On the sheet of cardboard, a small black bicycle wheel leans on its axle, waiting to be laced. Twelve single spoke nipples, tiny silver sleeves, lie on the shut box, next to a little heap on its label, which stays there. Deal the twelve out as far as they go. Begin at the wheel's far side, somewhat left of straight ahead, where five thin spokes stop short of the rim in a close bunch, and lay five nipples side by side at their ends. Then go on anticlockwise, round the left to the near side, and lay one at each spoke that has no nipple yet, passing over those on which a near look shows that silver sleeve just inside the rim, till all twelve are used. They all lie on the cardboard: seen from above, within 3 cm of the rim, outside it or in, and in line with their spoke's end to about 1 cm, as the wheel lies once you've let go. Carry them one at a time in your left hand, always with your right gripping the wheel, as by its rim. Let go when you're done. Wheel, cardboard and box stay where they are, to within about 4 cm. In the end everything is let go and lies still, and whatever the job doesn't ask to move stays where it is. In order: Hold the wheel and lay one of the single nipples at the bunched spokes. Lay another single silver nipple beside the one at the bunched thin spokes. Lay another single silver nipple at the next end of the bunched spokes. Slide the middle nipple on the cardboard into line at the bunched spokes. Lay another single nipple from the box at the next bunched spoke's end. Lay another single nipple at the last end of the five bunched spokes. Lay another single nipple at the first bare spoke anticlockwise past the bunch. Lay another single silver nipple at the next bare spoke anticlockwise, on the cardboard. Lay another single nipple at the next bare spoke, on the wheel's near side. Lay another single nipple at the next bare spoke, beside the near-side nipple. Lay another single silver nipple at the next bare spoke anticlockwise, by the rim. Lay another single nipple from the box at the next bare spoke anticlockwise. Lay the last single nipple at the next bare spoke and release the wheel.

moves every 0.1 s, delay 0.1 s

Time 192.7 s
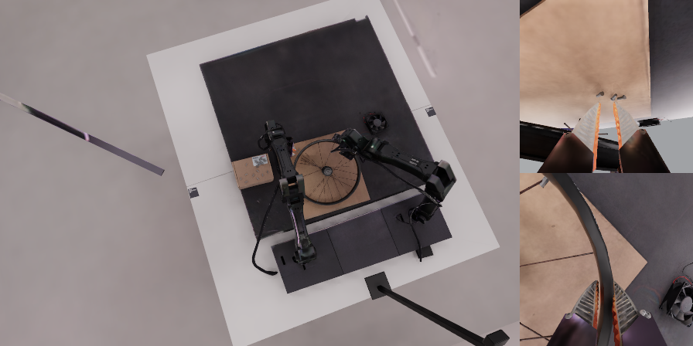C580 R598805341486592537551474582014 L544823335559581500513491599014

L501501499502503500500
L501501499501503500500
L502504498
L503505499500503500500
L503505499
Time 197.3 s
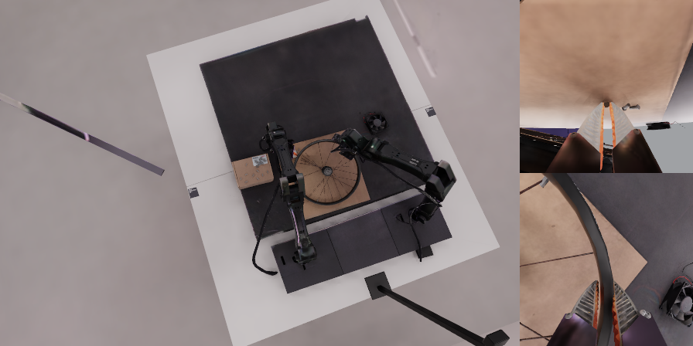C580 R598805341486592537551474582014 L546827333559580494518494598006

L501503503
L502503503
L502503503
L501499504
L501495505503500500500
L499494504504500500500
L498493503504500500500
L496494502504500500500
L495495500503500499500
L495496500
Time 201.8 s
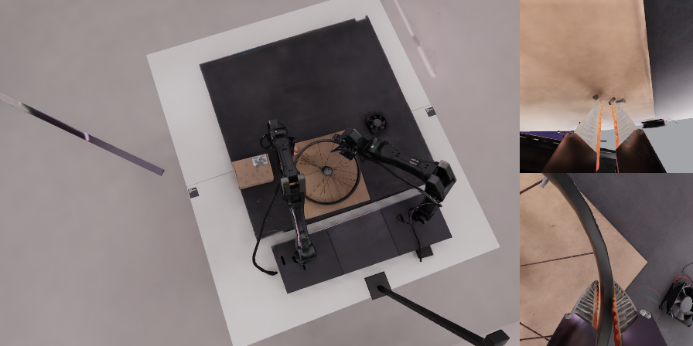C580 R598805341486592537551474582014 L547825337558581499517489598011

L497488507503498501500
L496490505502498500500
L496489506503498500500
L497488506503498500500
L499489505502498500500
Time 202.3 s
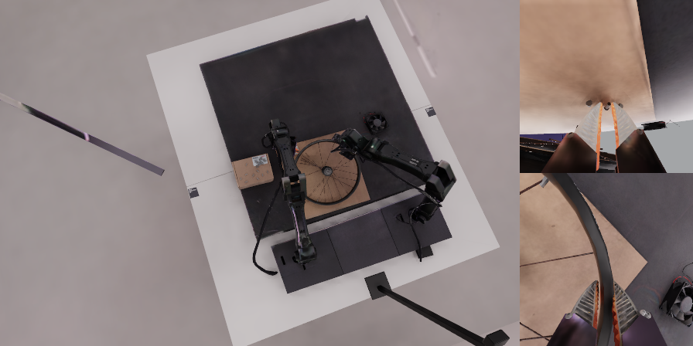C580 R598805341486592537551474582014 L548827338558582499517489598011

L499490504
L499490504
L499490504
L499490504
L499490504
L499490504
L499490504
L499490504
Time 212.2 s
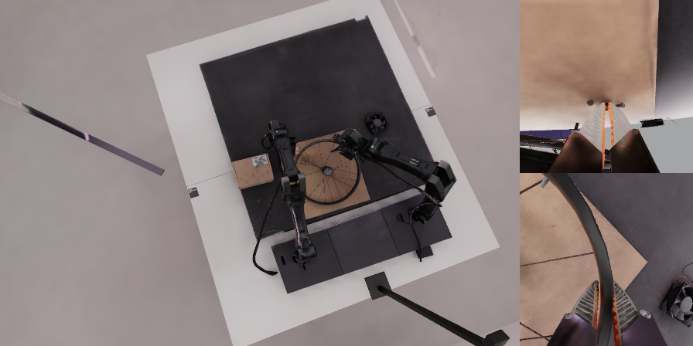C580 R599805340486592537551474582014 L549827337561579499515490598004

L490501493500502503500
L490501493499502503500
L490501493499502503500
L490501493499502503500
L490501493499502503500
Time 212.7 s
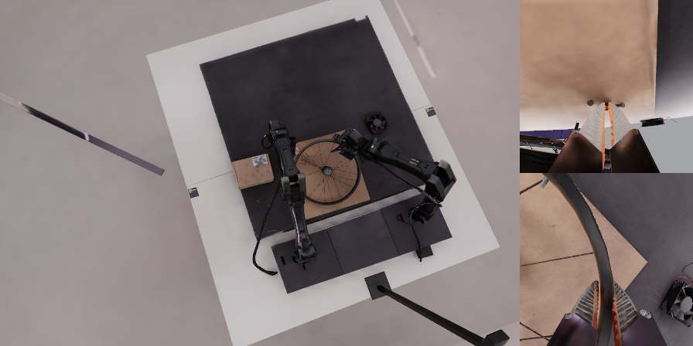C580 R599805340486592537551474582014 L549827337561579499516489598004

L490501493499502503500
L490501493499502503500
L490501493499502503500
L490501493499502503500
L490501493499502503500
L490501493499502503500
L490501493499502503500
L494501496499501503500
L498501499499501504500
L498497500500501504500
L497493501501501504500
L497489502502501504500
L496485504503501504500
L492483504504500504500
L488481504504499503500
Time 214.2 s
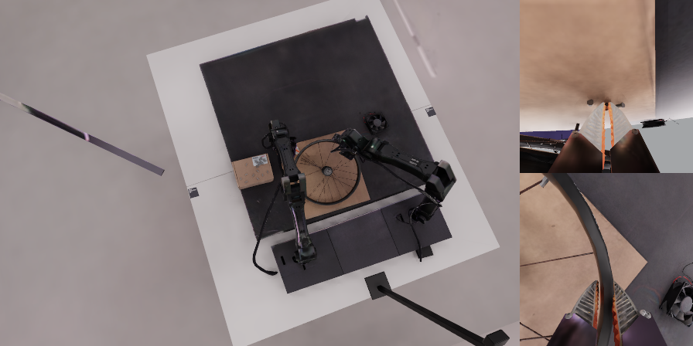C580 R599805340486592537551474582014 L549827337560580498517490598004

L487481504504498502500
L484482504504497502500
L482483503504497502500
L482484503504497502500
L484486503503498502500
L486489502503498502500
L486490502502498502500
L487491502502498502500
L486490502502498502500
L487490502502498502500
L487490502502498502500
L487490502502498502500
L487490502502498502500
L488491501502498501500
L491491501
L498491501
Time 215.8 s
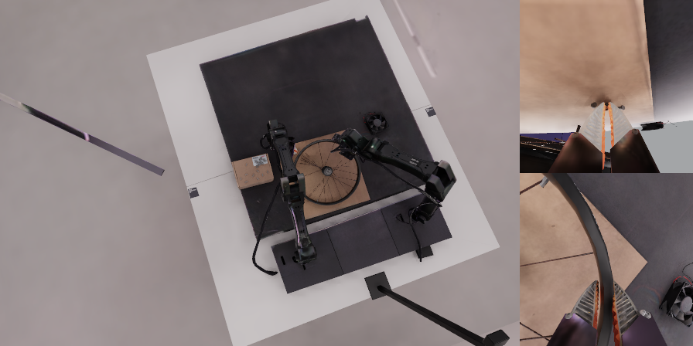C580 R599805340486592537551474582014 L546827337558581499515490598004

L502491502
L504491502
L504491502
L503492502
L503492502
L503492502
L502493502
L502494501
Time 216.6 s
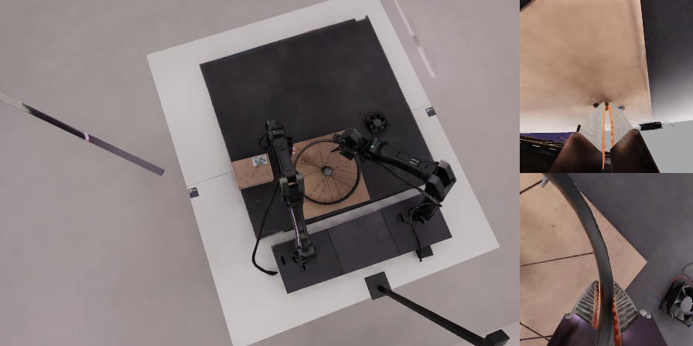C580 R599805340486592537551474582014 L545826337558581500514490598004

L501495501
L501495501
L500497501
hold
L501502499
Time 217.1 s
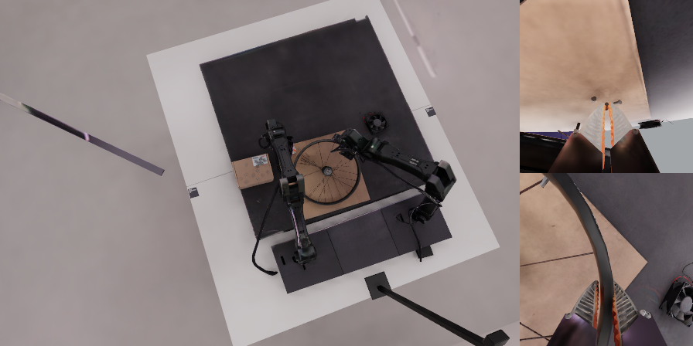C580 R599805340486592537551474582014 L544824337558582501514489598004

L501502499
L501502499
L501502499
L501502499
hold
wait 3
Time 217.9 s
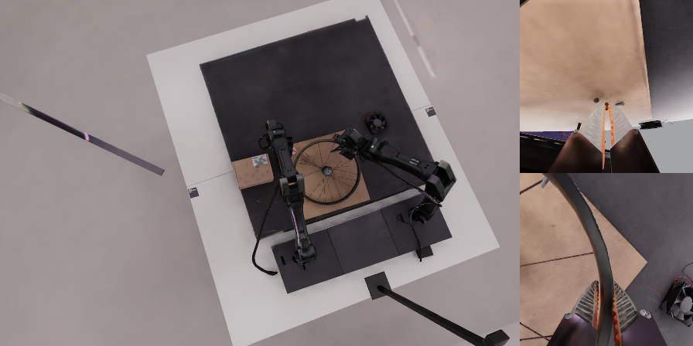C580 R599805340486592537551474582014 L545825337558581500514490598004

L500499502
L500499502
L501501502
L502503501
L503505501500501500500
L504505501
L504505501
L504506501499501500500
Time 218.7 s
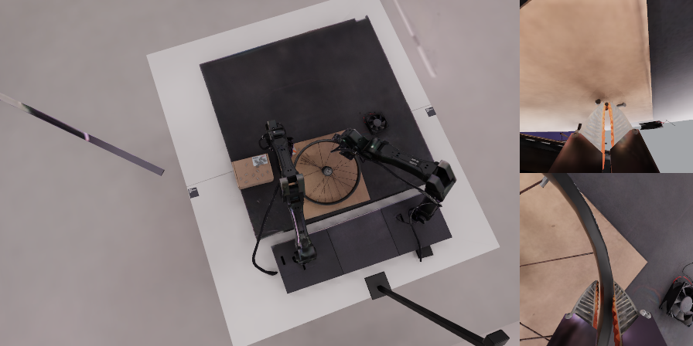C580 R599805340486592537551474582014 L545825336558581500514490598004

L504506501
L504505501
L504505500
L504507499
L504507498
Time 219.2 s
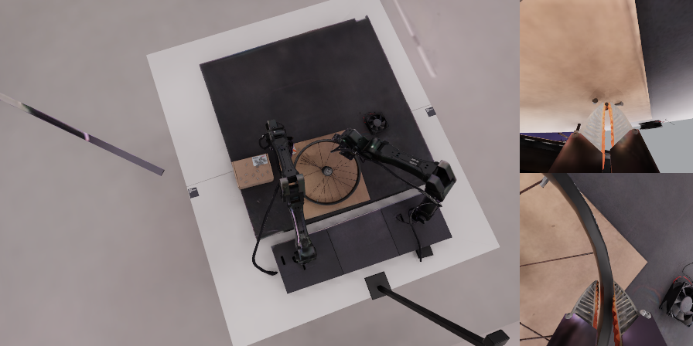C580 R599805340486592537551474582014 L545825337558582501515489598004

L504507498
L503509497
L501510496497500499500
L500510496497500499500
L500509496
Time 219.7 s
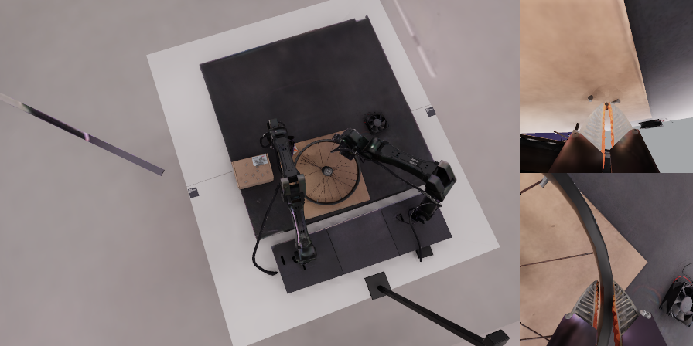C580 R599805340486592537551474582014 L546825338558582501516488598004

L500506496
L499502498
hold
hold
L499500499500500500511
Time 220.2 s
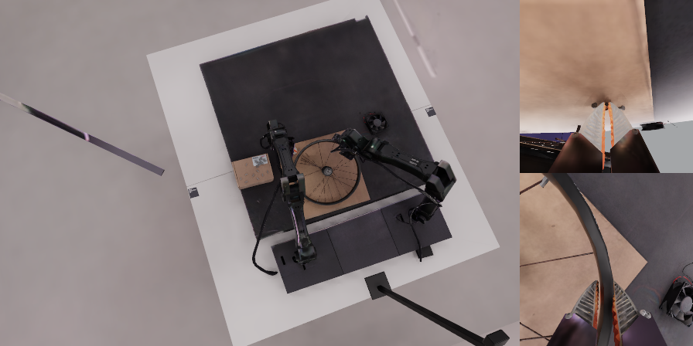C580 R599805340486592537551474582014 L546827337558581499516490598004

L500500499500500500511
L500500499500500500507
L499501497
L499501497
L499501497
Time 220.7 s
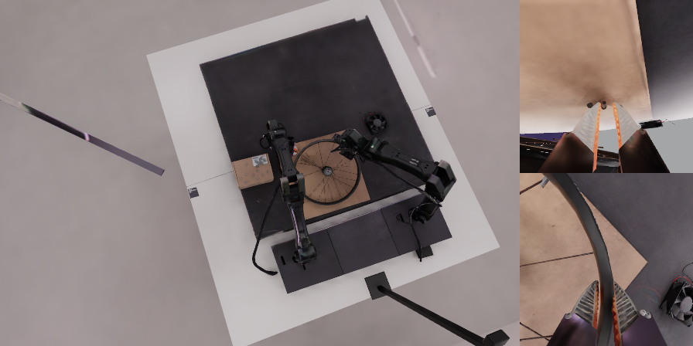C580 R599805340486592537551474582014 L546826338559581500515489598014

L499501497
L499501497
L499500497
L499500497
L500500497
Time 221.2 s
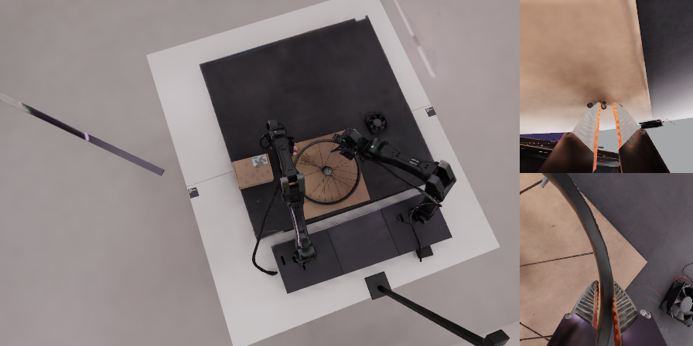C580 R599805340486592537551474582014 L546826337559581500515488598014

L499500497
L500500498
hold
hold
L499500498499500501509
L500500499499500501509
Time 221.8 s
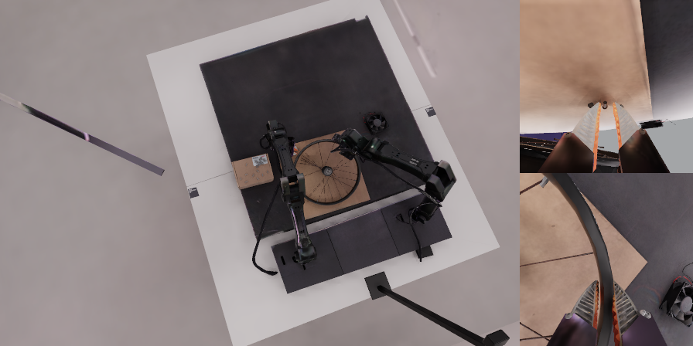C580 R599805340486592537551474582014 L546826337559581500515489598016

L499500499499500501505
L500501499
hold
hold
L499498500
L499495501501500501500
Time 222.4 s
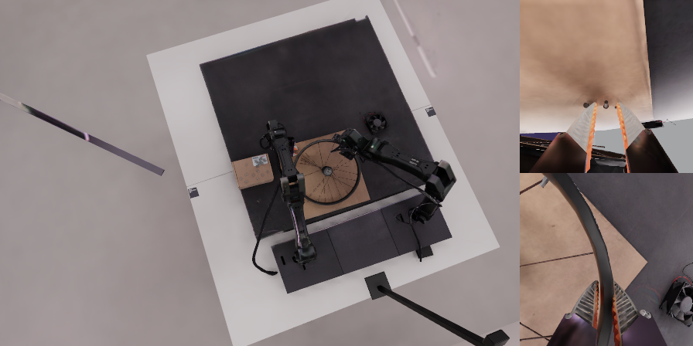C580 R599805340486592537551474582014 L546826337559581500515489598022

L499489504502500501500
L499483507505500501500
L499472510508500501500
L499461518513500500500
L499448522517499500500
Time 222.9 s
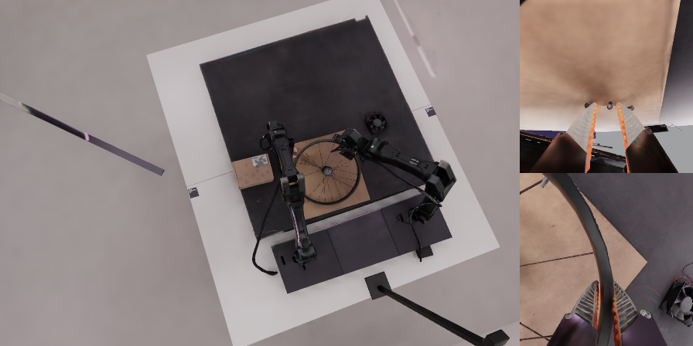C580 R599805340486592537551474582014 L545826334557582495516495599022

L499437526520499501500
L500427529527504503500
L500424528530509504500
L496429524528508507500
L491435520524505509500
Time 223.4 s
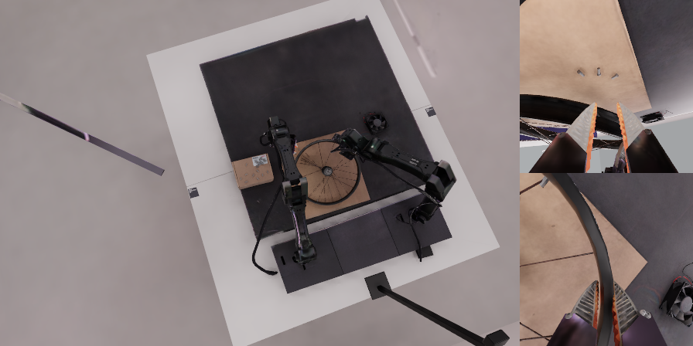C580 R599805340486592537551474582014 L544812337552585504520484597022

L481439515518497511500
L474440511515490511500
L466443506512486511500
L461446502511482511500
L461456501509483508500
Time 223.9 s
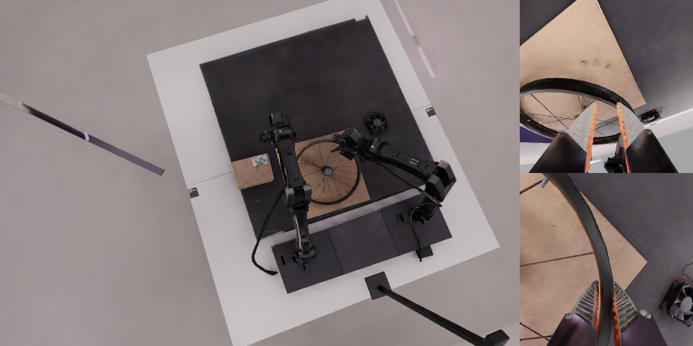C580 R599805340486592537551474582014 L538797335540591511521480596022

L460464497508483508500
L460469495507484508500
L460469492507484508500
L457467492509485509500
L455468490508485510500
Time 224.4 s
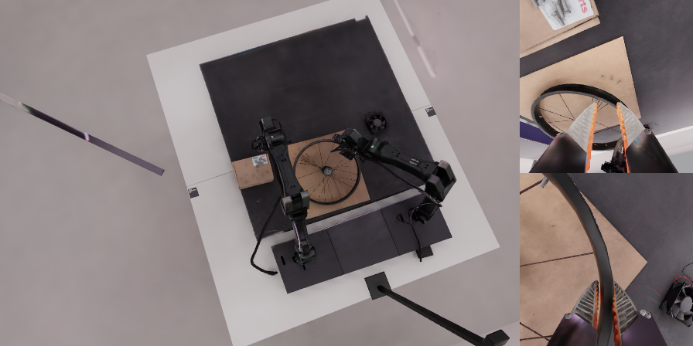C580 R599805340486592537551474582014 L525791327527596511506487599022

L455471489508486510500
L465475497509489508500
L465479495509489508500
L463481494509489509500
L457482491509488511500
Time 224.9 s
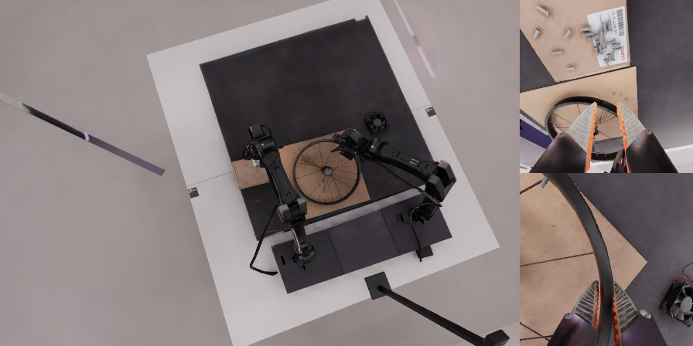C580 R599805340486592537551474582014 L512789318518598508495493600022

L460479500512489511500
L458482501513489512500
L457485501513489512500
L453488497513488513500
L459485504514490512500
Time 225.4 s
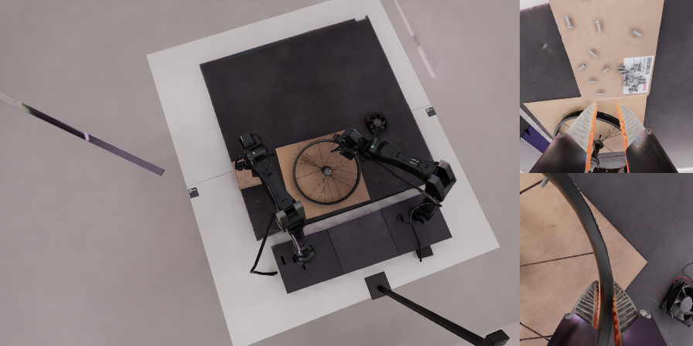C580 R599805340486592537551474582014 L501790307509599503485498599022

L459487503514490513500
L460488504515491513500
L461490501514490513500
L464486508515492512500
L470486511514493512500
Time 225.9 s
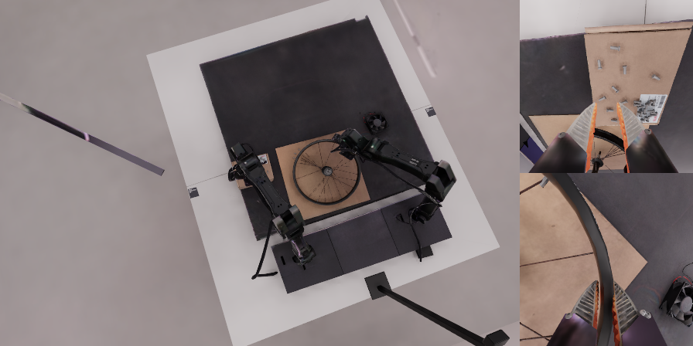C580 R599805340486592537551474582014 L492794298503600501477499597022

L475487512514494511500
L478489509513494510500
L477488510514494509500
L478486512514494509500
L481486513514495508500
